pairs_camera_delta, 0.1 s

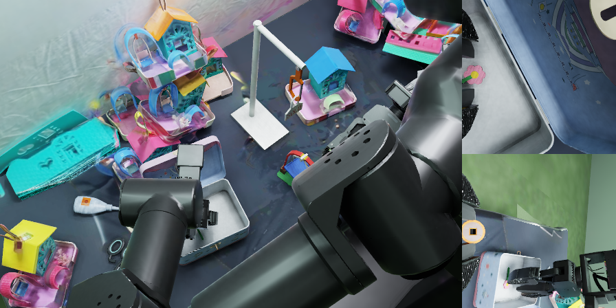R 201 43 1005, -71 69 13, -61 -70 37, 23. L -83 141 1109, 0 20 98, 100 5 -1, 33. Camera 1084, 0 -46 -89

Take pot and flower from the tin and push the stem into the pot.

R: position x=+0 y=+0 z=+0 grip=-11 | L: position x=+2 y=+4 z=+6 rotation rx=-0.2 ry=+0.9 rz=-0.1 grip=+1
